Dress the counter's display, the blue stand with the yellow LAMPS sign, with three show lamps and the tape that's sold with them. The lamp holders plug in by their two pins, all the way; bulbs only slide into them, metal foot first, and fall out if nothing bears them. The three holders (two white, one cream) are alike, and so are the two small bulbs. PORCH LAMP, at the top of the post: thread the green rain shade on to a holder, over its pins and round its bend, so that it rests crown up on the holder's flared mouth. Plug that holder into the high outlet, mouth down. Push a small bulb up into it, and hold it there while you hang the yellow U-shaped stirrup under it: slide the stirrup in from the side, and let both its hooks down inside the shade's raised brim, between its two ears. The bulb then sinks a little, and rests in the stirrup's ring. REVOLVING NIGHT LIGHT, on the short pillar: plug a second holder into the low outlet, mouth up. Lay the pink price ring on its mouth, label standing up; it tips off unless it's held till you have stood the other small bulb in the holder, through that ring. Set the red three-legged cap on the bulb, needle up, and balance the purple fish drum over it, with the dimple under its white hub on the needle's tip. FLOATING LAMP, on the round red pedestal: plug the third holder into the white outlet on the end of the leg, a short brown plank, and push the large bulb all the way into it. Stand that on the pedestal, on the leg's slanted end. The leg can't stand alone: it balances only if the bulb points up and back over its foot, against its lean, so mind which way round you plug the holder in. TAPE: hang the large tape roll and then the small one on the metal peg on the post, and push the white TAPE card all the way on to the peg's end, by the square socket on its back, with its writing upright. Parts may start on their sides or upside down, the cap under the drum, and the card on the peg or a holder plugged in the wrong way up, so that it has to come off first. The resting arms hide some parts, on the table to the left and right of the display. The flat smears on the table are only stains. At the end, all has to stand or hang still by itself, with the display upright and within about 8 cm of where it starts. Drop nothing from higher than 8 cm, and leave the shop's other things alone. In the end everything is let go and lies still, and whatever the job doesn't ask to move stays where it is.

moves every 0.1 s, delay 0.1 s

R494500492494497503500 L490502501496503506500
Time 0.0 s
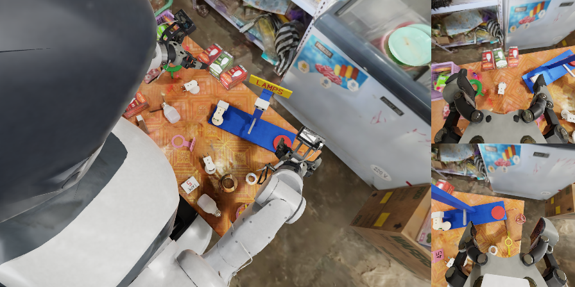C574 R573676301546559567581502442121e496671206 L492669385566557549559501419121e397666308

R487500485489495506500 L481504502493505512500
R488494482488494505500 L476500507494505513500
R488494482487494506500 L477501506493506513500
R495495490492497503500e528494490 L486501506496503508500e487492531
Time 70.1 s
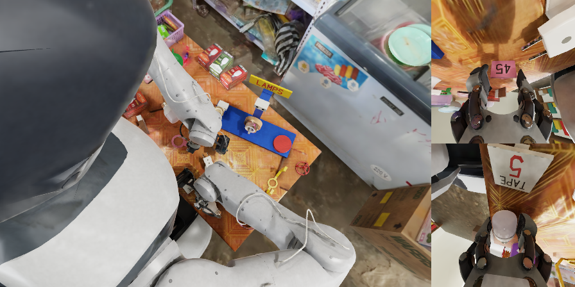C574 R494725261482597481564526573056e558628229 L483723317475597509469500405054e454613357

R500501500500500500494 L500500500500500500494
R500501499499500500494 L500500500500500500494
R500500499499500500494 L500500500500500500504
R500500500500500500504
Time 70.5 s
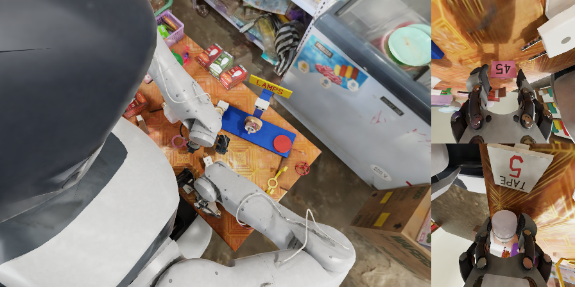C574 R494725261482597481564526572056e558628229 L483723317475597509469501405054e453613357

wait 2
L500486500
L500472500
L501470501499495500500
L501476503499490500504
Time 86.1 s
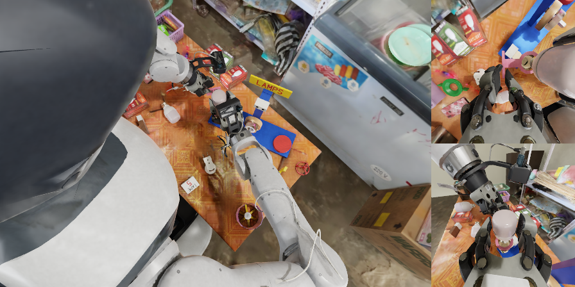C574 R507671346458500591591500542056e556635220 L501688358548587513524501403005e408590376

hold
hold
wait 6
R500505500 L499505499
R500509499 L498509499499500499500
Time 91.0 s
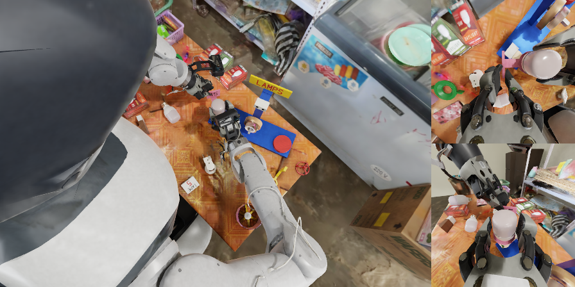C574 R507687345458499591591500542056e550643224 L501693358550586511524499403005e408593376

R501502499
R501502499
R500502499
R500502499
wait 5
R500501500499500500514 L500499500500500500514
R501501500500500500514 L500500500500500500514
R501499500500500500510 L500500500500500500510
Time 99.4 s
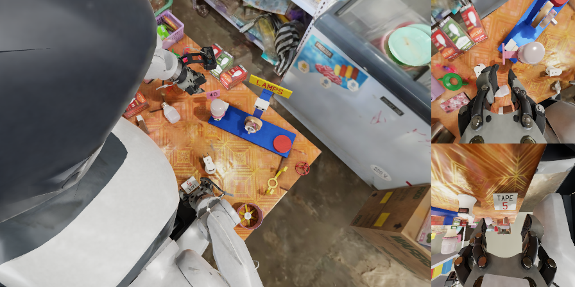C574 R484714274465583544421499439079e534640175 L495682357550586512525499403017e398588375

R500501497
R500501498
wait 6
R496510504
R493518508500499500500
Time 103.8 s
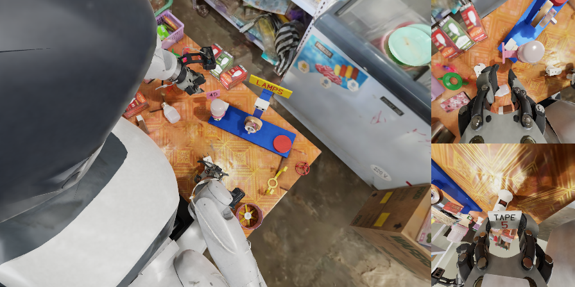C574 R502708289503588546437538432062e533651187 L494682356550586511525499403017e398588375

R519491514502494482490e496510511
R515493513502493483490e495510511
R515495512502493483490
R513497511501493483490
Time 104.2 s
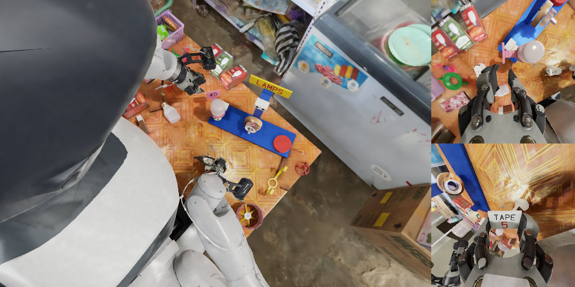C574 R510705293521584550457554428062e533654191 L494682356550586511525499403017e398588375

R513497511501493483490
R512498512501492483490
R512499511500492482490
R511499511500493482490e494506506
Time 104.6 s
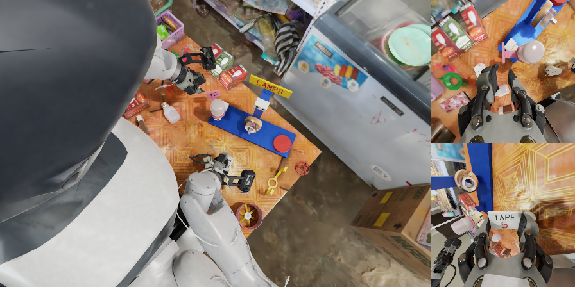C574 R515704298537576554480563425062e533655195 L494682356550586511525499403017e398588375

R510499511501492483490e494506504
R508502509500492484490
R509503508500492483490
R509501510500492483490
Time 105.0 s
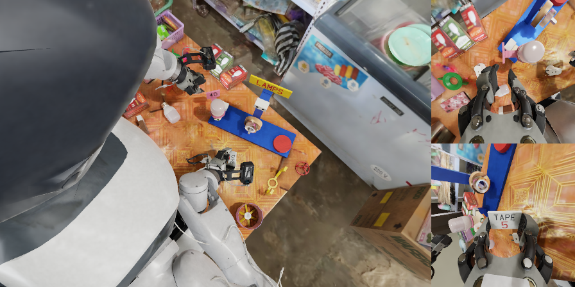C574 R520703302549564560505566425062e532656198 L494682356550586511525499403017e398588375

R509501510500492483490
R509501511500491483490
R509502510500491482490
R509501510500492482490e503500507
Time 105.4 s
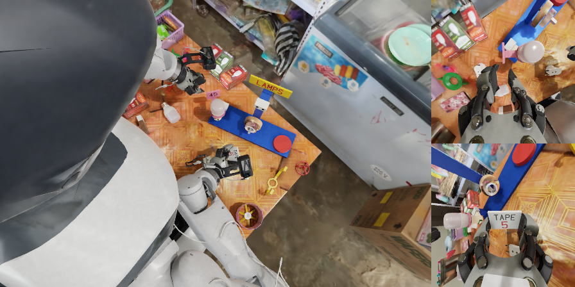C574 R524703306556548567534561428062e535656202 L494682356550586511525499403017e398588375

R508502510499492483490e503500507
R508503510500492483490
R509502510500491482490
R509502510499491482490
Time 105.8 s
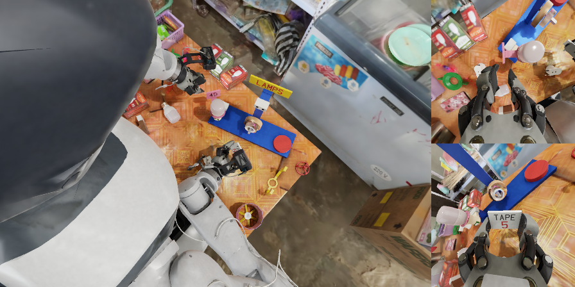C574 R527703310558535574554551433062e537655205 L494682356550586511525499403017e398588375

R510501510500492482490
R509501510500492482490
R509502510500492482490
R509502511500492482490
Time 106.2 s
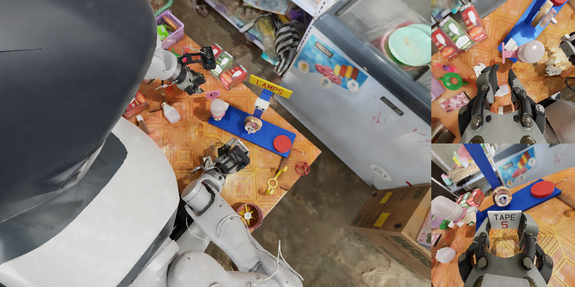C574 R530703313556520580573535441062e540654209 L494682356550586511525499403017e398588375

R510502511499491482490
R509501510499492484490
R509500508500494486490e503498506
R506500507500495488490
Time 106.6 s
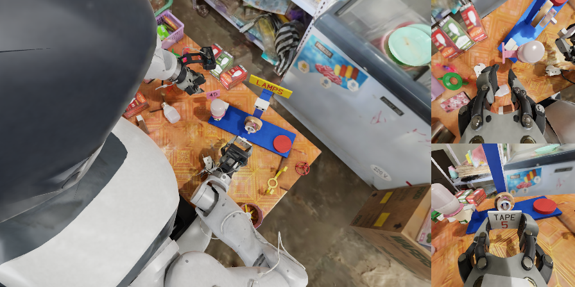C574 R533703317549508587585516450062e542652213 L494682356550586511525499403017e398588375

R506502505500496489490
R506501506500495490490
R506500506500495490490
R506500506500497491490
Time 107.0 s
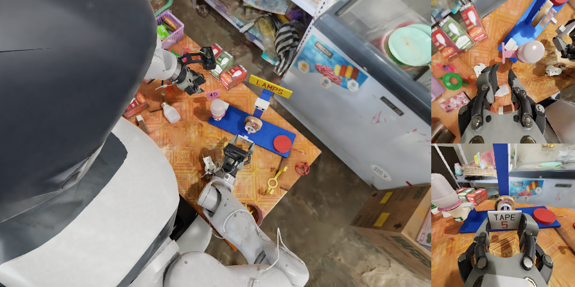C574 R534704319544501590590504456062e543652215 L494682356550586511525499403017e398588375

R504501503500499496490
R501500502
hold
hold
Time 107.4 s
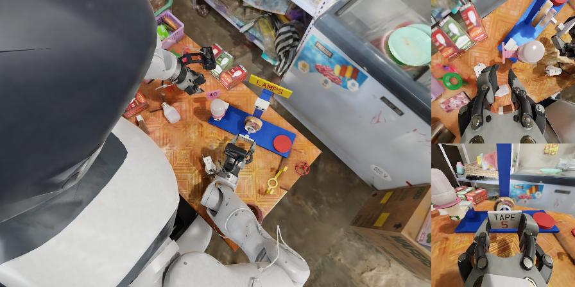C574 R535704320543500590590501457062e543651216 L494682356550586511525499403017e398588375

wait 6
R502499502
R504499503498501500490
R503500502
hold
hold
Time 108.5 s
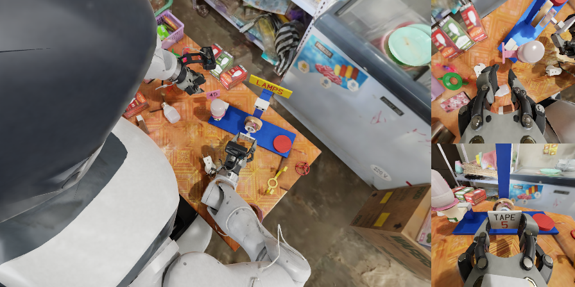C574 R536704321544501590590500456062e544651217 L494682356550586511525499403017e398588375

hold
R501501502
R501501504
R502500505
R502500506
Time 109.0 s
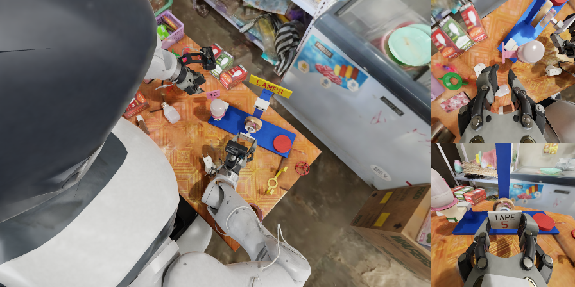C574 R536704321544501590590500456061e544651217 L494682356550586511525499403017e398588375

R502500504
R501499502
hold
hold
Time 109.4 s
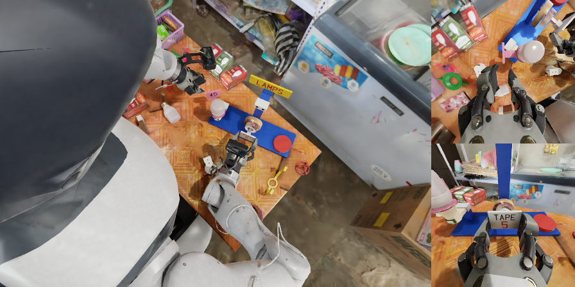C574 R537704323544501590590500456061e544651218 L494682356550586511525499403017e398588375

R501500503
R502500506
R503499507
R503499507
R503499507
R503499507
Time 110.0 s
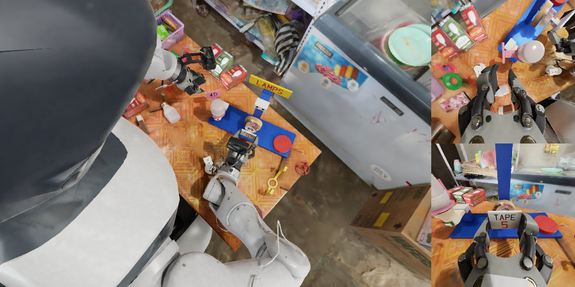C574 R538704325544502590590500456061e544651219 L494682356550586511525499403017e398588375

R502499504
R501499503
R500500500
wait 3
R500500500500500500516
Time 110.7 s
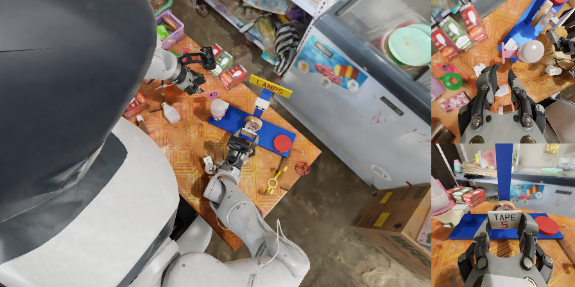C574 R538704325544501590590500456062e544651220 L494682356550586511525499403017e398588375

R500500500500500500516
R500500500500500500514
hold
hold
